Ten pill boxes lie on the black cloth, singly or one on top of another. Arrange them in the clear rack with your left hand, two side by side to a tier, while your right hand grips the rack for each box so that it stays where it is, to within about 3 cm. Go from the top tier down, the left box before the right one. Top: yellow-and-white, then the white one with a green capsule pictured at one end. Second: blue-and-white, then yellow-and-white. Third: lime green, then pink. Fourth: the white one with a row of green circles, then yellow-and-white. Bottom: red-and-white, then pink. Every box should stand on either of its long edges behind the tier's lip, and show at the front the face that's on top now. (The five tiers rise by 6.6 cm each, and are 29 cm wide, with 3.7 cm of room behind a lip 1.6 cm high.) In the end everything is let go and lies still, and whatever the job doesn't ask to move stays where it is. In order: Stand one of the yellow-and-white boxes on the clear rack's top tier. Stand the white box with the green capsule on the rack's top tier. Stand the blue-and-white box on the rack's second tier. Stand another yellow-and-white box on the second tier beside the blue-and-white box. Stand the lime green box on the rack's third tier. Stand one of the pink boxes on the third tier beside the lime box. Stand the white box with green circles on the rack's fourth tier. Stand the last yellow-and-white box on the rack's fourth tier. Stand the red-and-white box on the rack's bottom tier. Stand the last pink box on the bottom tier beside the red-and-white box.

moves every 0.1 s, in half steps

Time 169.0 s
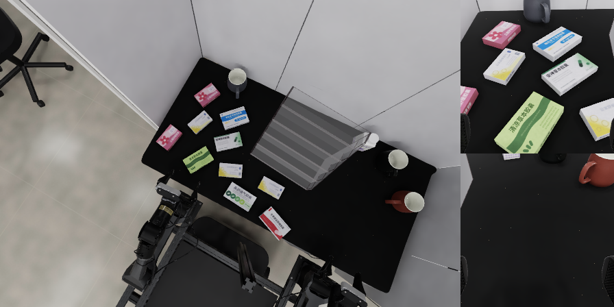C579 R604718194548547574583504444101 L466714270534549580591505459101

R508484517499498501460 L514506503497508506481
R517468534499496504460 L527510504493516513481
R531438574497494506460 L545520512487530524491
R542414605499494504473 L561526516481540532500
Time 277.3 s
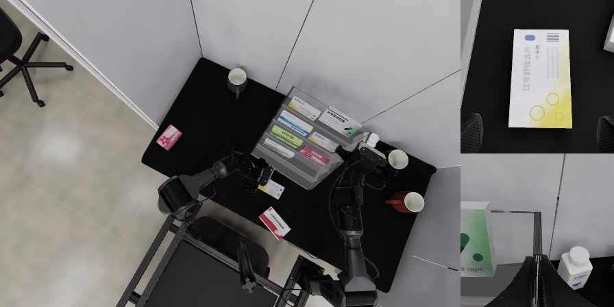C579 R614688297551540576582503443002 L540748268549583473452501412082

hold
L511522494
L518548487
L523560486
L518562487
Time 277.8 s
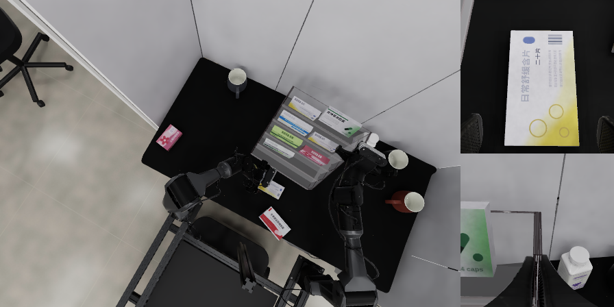C579 R614688297551540576582503443002 L543755266550582473451501413082

L511552489
L507542490
L501526493499500501464
L496514496499500501464
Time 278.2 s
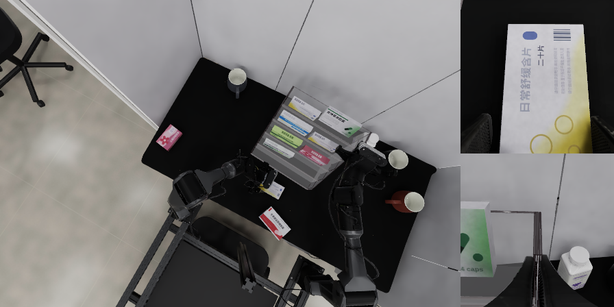C579 R614688297551540576582503443002 L545760266550582473451501413061

L493508496499500501479
L493506496500500503494
L493508496500500503494
L492508497500500503494
L492500497500500503484
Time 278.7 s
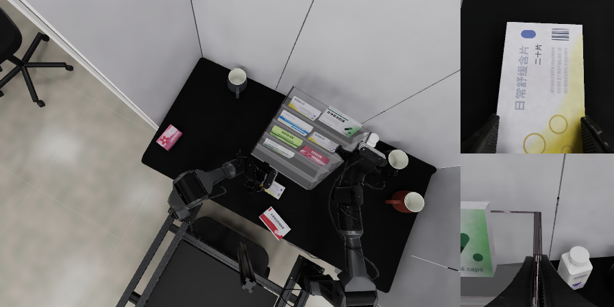C579 R614688297551540576582503443002 L545761266550582473451501413053

L493494499
L497474497503500500490
L501454499507502496490
L523430506531508483490
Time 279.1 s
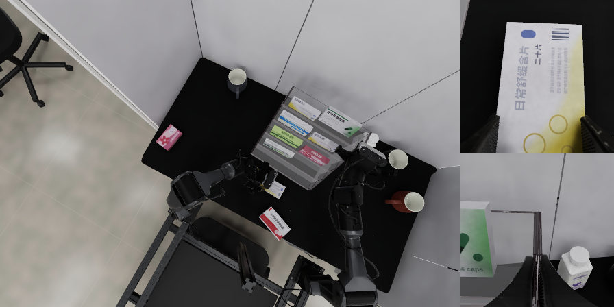C579 R614688297551540576582503443002 L546757266551582475451504413053

L540418514552514473490
L554416526569516465490
L558418538579514461490
L563412544584514459490
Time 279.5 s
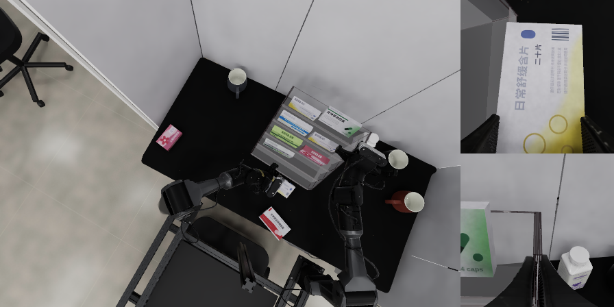C579 R614688297551540576582503443002 L554746268565576498448542426053

L565408543586514459490
L565406543584512459490
L569402544585512458490
L563406544586510459490
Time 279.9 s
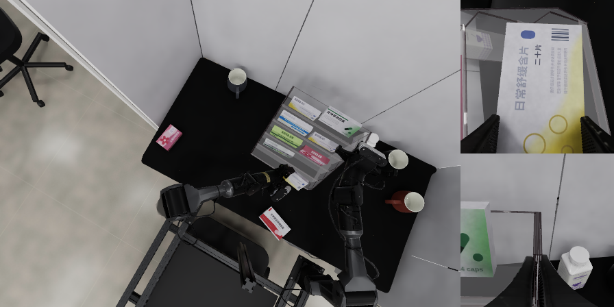C579 R614688297551540576582503443002 L565734274580556523457580458053

L558412544585508461490
L552426541584506465490
L546436538579506466490
L538460530559506478490
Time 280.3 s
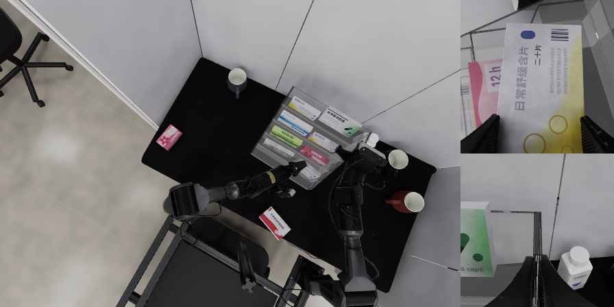C579 R614688297551540576582503443002 L573726282588527539472596499053

L530480524541504485490
L520494520523502492490
L515496518513500493490
L508490514507500493490
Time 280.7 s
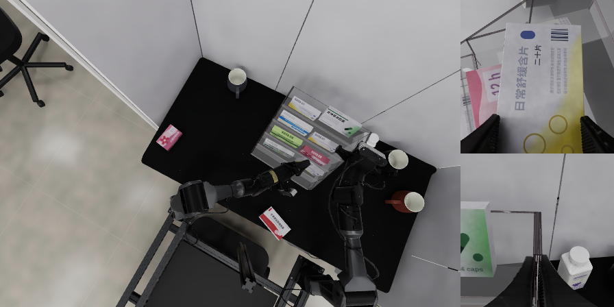C579 R614688297551540576582503443002 L577727284590520540474596511053

L504486510506500494490
L503482506504500493490
L503482506504500493490
L503482506503500494490
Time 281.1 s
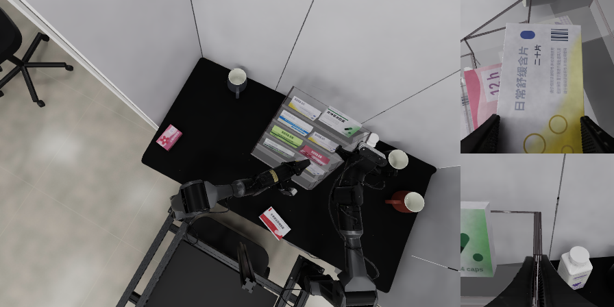C579 R614688297551540576582503443002 L577727284590519540474596511053

L501484504503500494490
L501484504503500494490
L500484506
L500484506
L501484504
L501484504
L500484506
L500484506
L500486506
L500486506
L500486506
L501484504
L501484504
L501486504
L500486506
L500484506
L500484506
L501486504
L501486504
L501484504
L503490506504500493504
L504494504503500492500
L503510506501500493500
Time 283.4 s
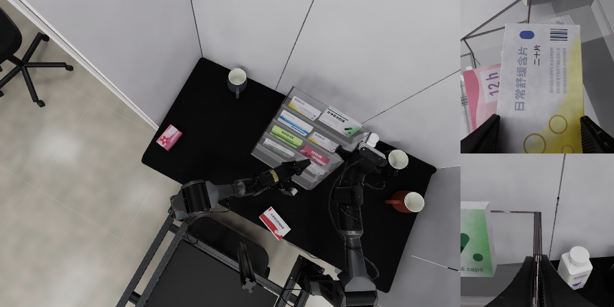C579 R614688297551540576582503443002 L578728285590518540475596512053

L500524506
L496528501499502499500
L492528497496504501500
L493518496
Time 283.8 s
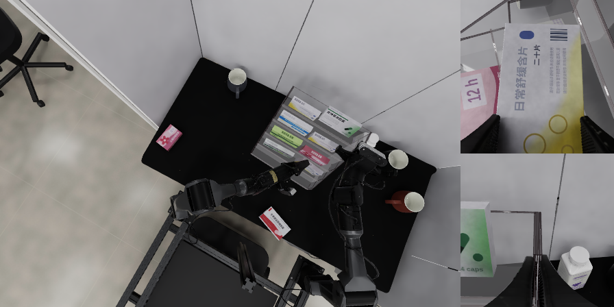C579 R614688297551540576582503443002 L578733284590519539475596510053

L494512497
L496502499499502499517
L497492500500502497517
L490486496500502497510
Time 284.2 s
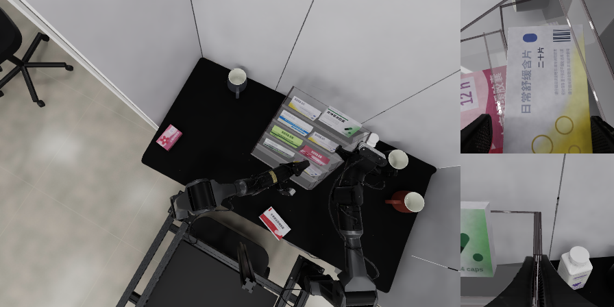C579 R614688297551540576582503443002 L577734284590520539474596509068

L483482491
L476480487
L470480487
L463482483
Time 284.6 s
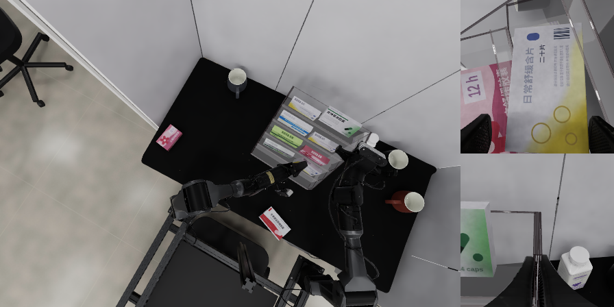C579 R614688297551540576582503443002 L574733283590520538474596509069

L456480479
L451480476
L446476474
L462478484
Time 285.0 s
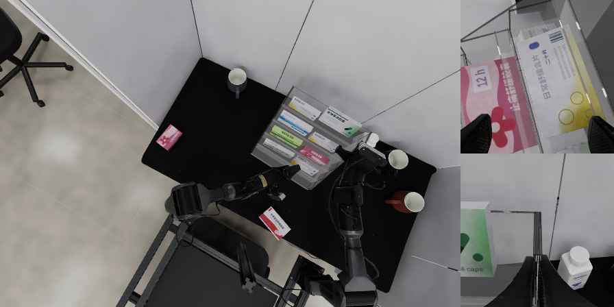C579 R614688297551540576582503443002 L567731279590522538473596509069

L479482490503500494500
L492484497503500494500
L494486497
L494486497
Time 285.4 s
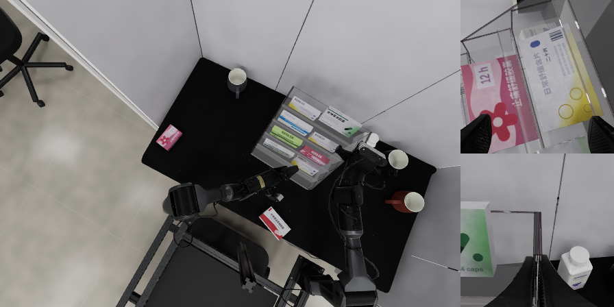C579 R614688297551540576582503443002 L565731279590521538473596510069

L494486497
L494486497
L494486497
L494486497
L494486497
L497490497
L499494499
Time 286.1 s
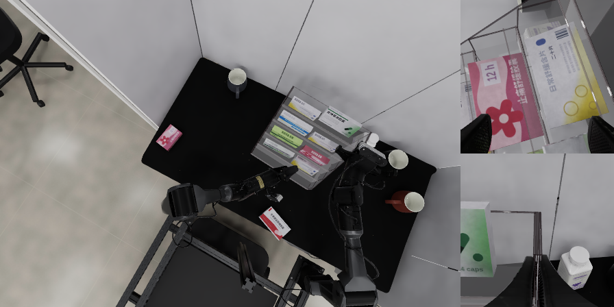C579 R614688297551540576582503443002 L565730279590519538475596510069

hold
hold
hold
L496506490491500506523
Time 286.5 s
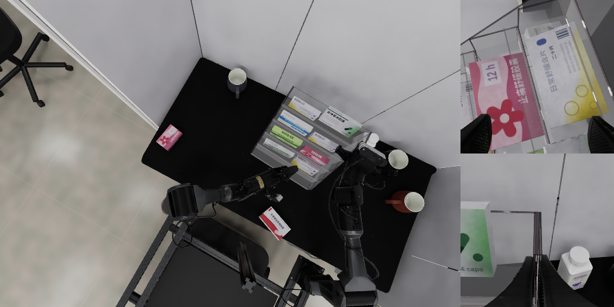C579 R614688297551540576582503443002 L565729278590519538475596510075

L493514482483502511523
L485532465463504522511
L478548452446504534500
L471552436435504539500
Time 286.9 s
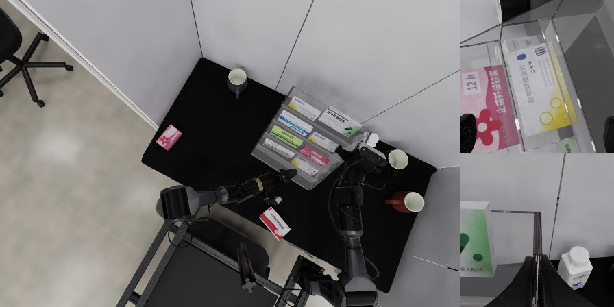C579 R614688297551540576582503443002 L561733273587537532464593492091

L466546426431504541500
L461542418429504542500
L457542414428504544500
L454538414428504546500
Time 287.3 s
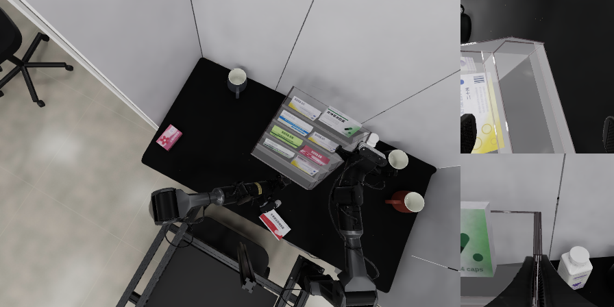C579 R614688297551540576582503443002 L554739260576565511444572460091

L452534412426504548500
L449526415426502551500
L445518419428500552500
L448516419430500552500
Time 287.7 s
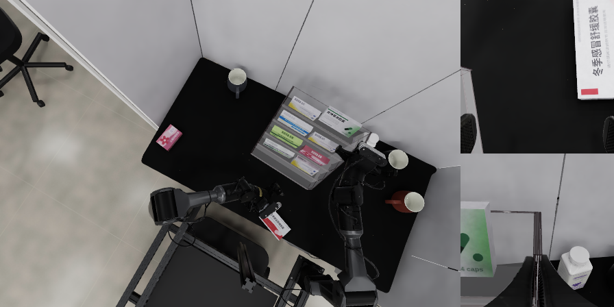C579 R614688297551540576582503443002 L547741246556580481429535439091

L451520419433502552500
L469524435450502541500
L483526452466502528500
L497528469482500515500
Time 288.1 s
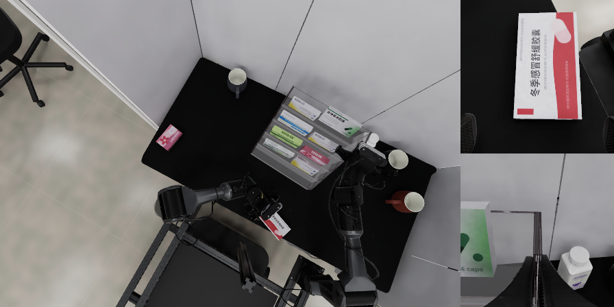C579 R614688297551540576582503443002 L542745238540583461425505434091

L504528479490500510500
L504520484494500506500
L501514490496502504500
L500508494
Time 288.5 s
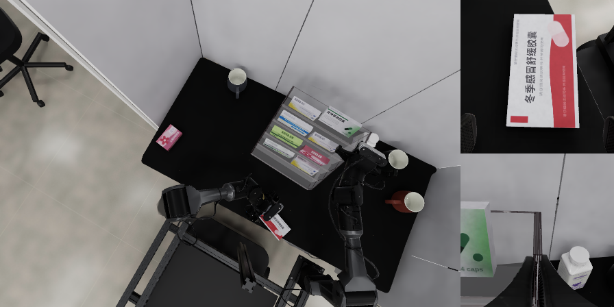C579 R614688297551540576582503443002 L543746236539583459425502434091

L497508494
L497508494
L497508494
L497508494
L497508494
L497508494
L499506496
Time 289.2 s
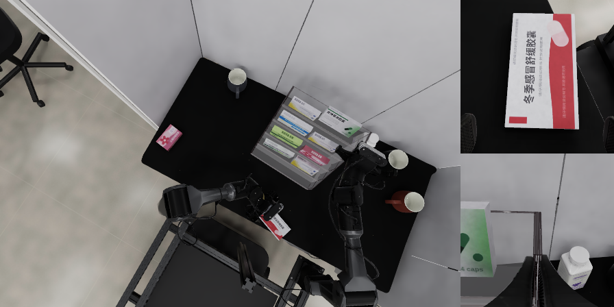C579 R614688297551540576582503443002 L543747236538583459425501433091

L500504497
hold
hold
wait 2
L504522490
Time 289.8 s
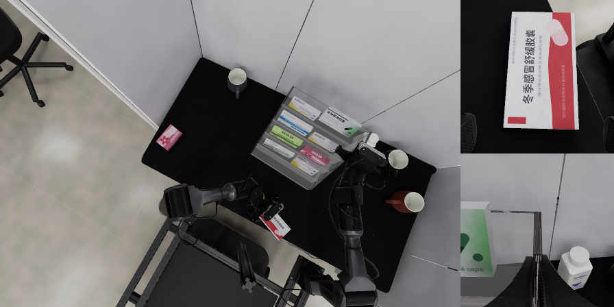C579 R614688297551540576582503443002 L543748235538583458425500434091

L511548483
L514560480
L516562485
L511548489
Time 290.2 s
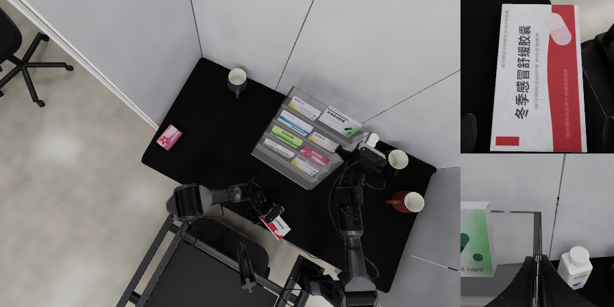C579 R614688297551540576582503443002 L545757232537583457425500434091

L509538492
L503522497500500500466
L500512500500500500466
L497506500500500500480
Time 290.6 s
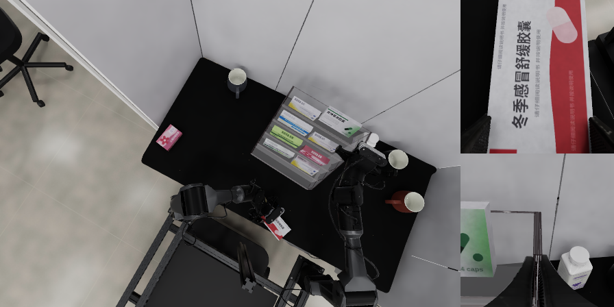C579 R614688297551540576582503443002 L546760231537582457425500434064

L497504503500500500494
L497504503501500501494
L497506503501500501494
L497500503501498501484
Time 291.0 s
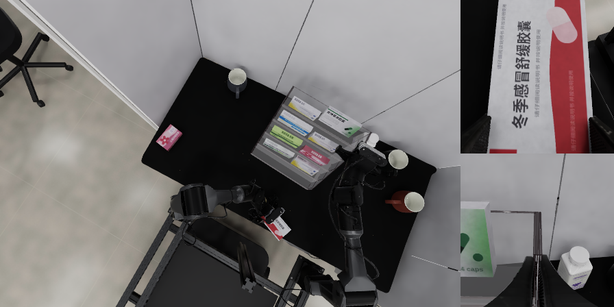C579 R614688297551540576582503443002 L546760231538582457424500435064

L499496504
L499484507
L501474510504500499490
L511458542517496489490
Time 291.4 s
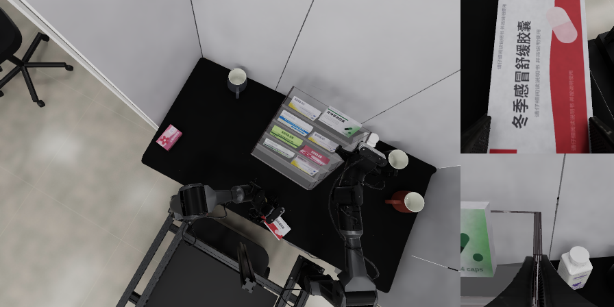C579 R614688297551540576582503443002 L546759232537583458425501434064

L522444574530492479490
L528436616550486465490
L533434647567482454490
L519430647578482448490
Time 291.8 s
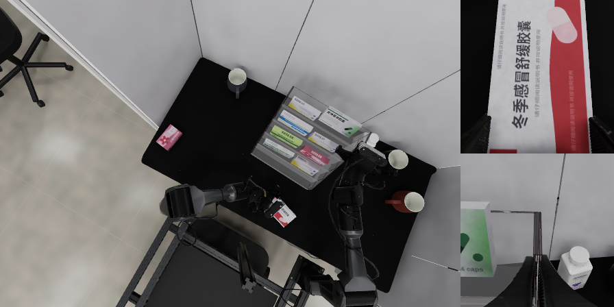C579 R614688297551540576582503443002 L550750248554582483431531434064

L502430636581486448490
L488438624581488448490
L482444622581490448490
L480454622578496451490
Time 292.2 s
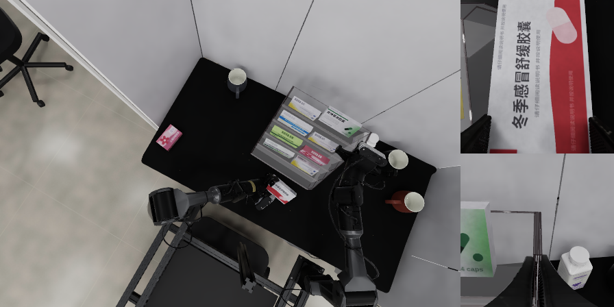C579 R614688297551540576582503443002 L547745267573565520448572454064

L483458619574500452490
L481456603568506455490
L480456590562510458490
L477460576557510461490
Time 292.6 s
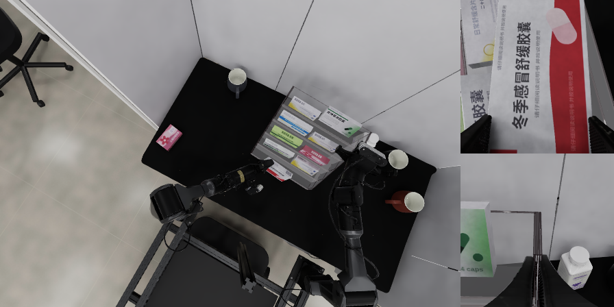C579 R614688297551540576582503443002 L543742286585536538466593486064

L476460566554510463490
L486472548540508472490
L497484534527504479490
L504496518514504489490
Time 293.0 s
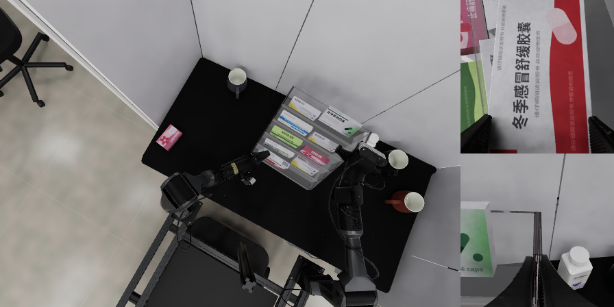C579 R614688297551540576582503443002 L541740295589517542478597506064

L507500513509502492490
L506496509506502494490
L506488506504502493490
L506484503504504493490
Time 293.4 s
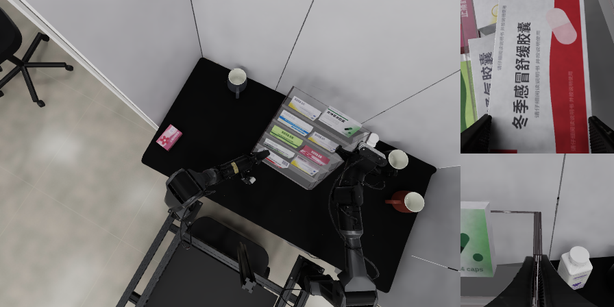C579 R614688297551540576582503443002 L541742296589517542478597507064

L504482501504504493490
L504482501504502493490
L504484501503502494490
L504484501503502494490
L504484501503502494490
L504484501503502494490
L504484501503502494490
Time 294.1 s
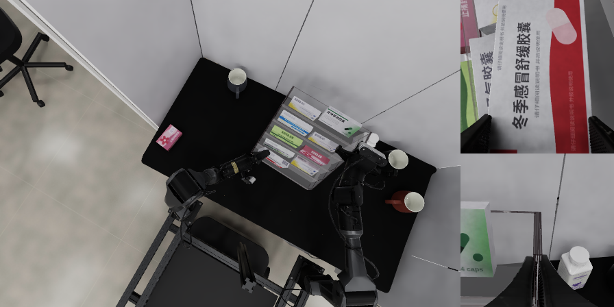C579 R614688297551540576582503443002 L541742296590516541479597508064

L504484501501502493490
L503488500501502493490
L500492500
L500496500
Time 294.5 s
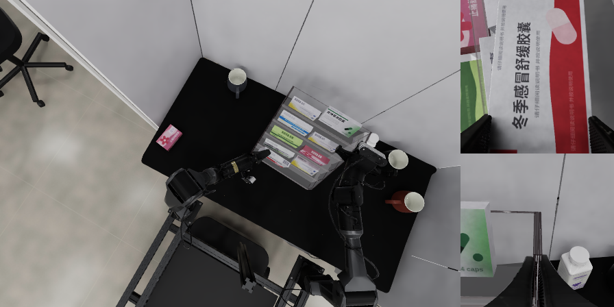C579 R614688297551540576582503443002 L542740296590513541481598510064

hold
hold
hold
L504510499499500501505
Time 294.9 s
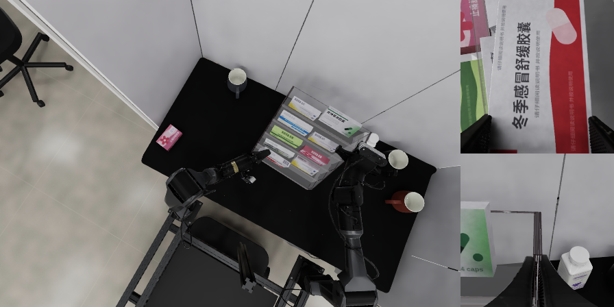C579 R614688297551540576582503443002 L542741296590513541481598510064

L508518500
L508528500496498504500
L507532501496498504500
L503534500491500506500
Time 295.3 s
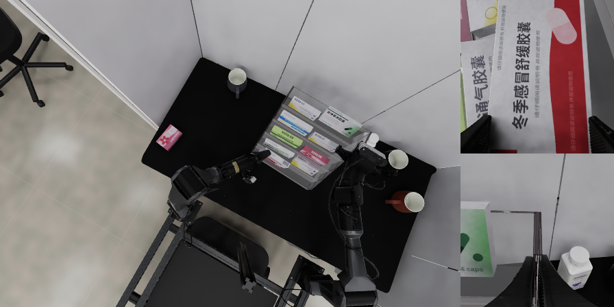C579 R614688297551540576582503443002 L543745296590517540479598507064

L500532500489502506500
L499526499489500503500
L499522499492500503500
L499512499494500503517
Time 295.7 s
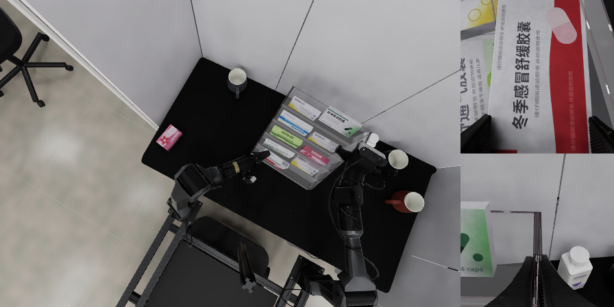C579 R614688297551540576582503443002 L543749296590520539478597502067

L500500497497500503517
L492498494497500503510
L482498490
L475494486
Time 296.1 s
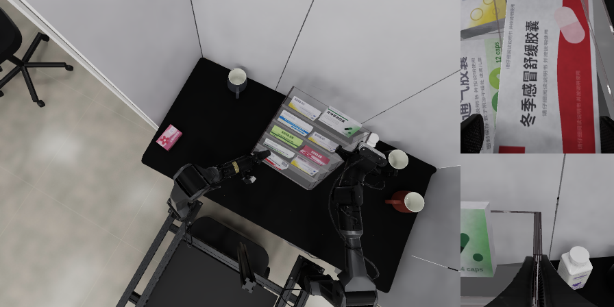C579 R614688297551540576582503443002 L542748296590520539478597501080

L469496483
L462492479
L455492477
L448490473
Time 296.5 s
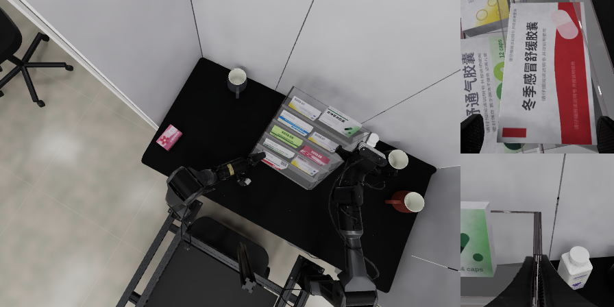C579 R614688297551540576582503443002 L536747293589521539477597501080

L445490473500500503500
L462492479
L480498486
L490502493
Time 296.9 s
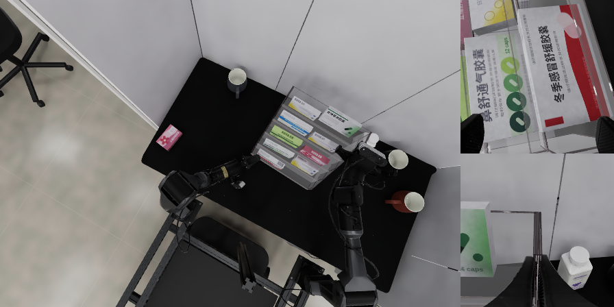C579 R614688297551540576582503443002 L531745291589521539477597501080

L492502494
L493502493
L493504493
L493504493
L493504493
L493504493
L493504493
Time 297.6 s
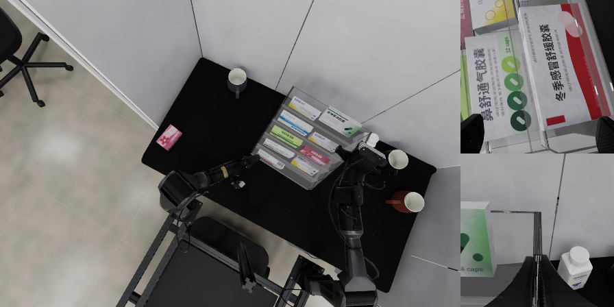C579 R614688297551540576582503443002 L531745291589521539477597502080

L493504493
L496504496
L497504497
L499504499
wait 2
L483502511493488504510
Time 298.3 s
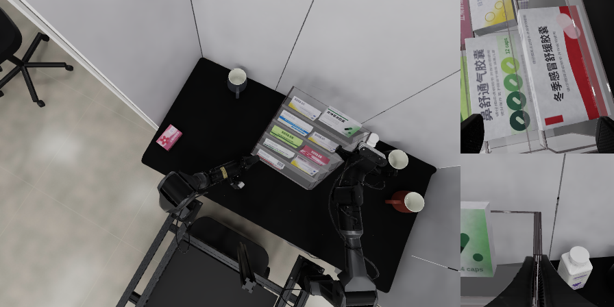C579 R614688297551540576582503443002 L530745290589521539476597501083

L467502524489478506510
L435508551476458510505
L409514573465440513500
L389516582456430510500
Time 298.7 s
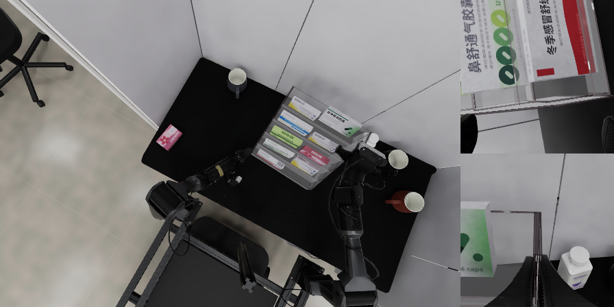C579 R614688297551540576582503443002 L520745297577531555473595484089

L379516577452426508500
L375508567452424503500
L371500560453424498500
L368498549452426494500
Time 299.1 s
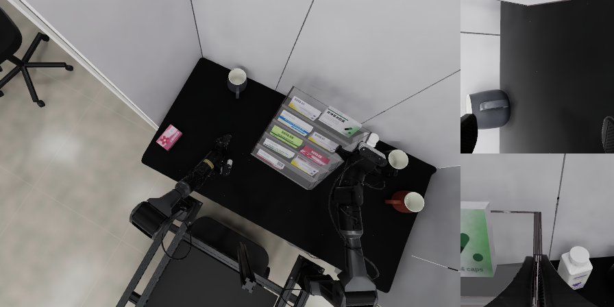C579 R614688297551540576582503443002 L500745308548549572485586451089

L367498539452428491500
L366500526449432488500
L367500519446434486500
L367498511444440480500
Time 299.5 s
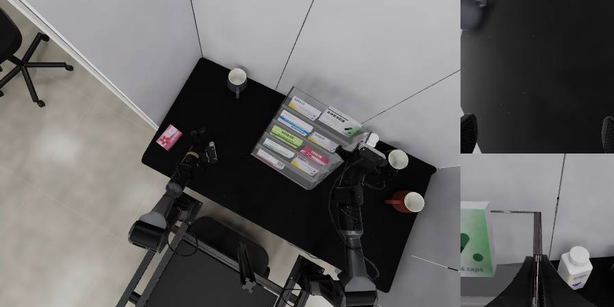C579 R614688297551540576582503443002 L477745313521569570515568428089

L371496504444444474500
L374492495448448464500
L373492491449448457500
L369496484455450449500
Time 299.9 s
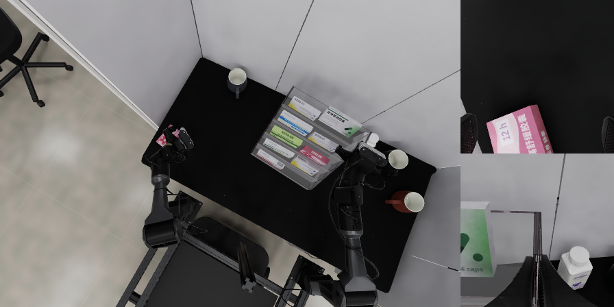C579 R614688297551540576582503443002 L453743314513584553552540424090

L367496477459450445500
L384504474469458446500
L403512473475464449500
L444518483485478462500
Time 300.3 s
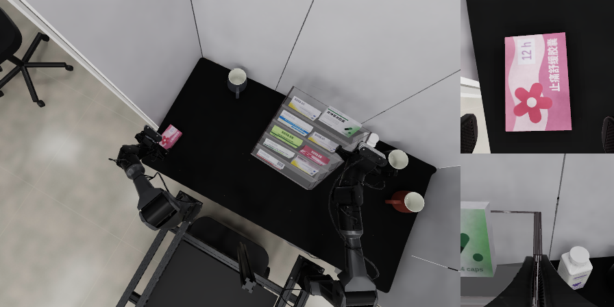C579 R614688297551540576582503443002 L431744310522588542578509438090

L475520497493490473500
L499520507499498484500
L507518513501502490500
L506510511501502493500
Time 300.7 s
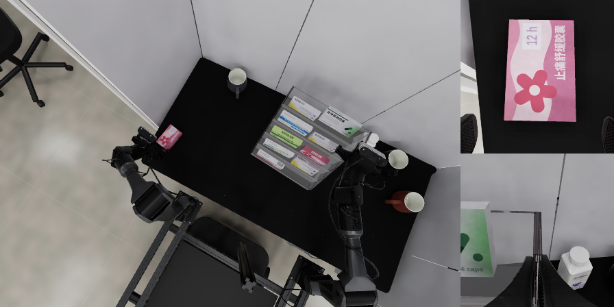C579 R614688297551540576582503443002 L429747309528587540580502441090

L504506510
L506502509
L506502509
L506500509
L504500507
L504500507
L504500507
L506500509
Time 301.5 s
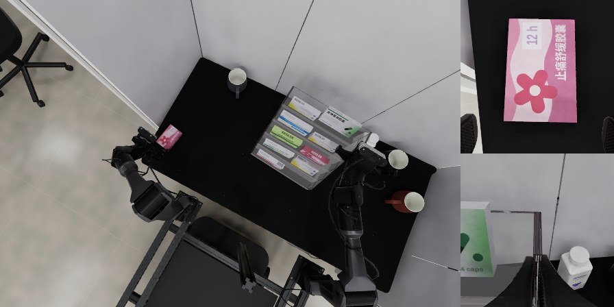C579 R614688297551540576582503443002 L429748310528587540581501441090

L506500509
L504500507
L503500506
L503500506
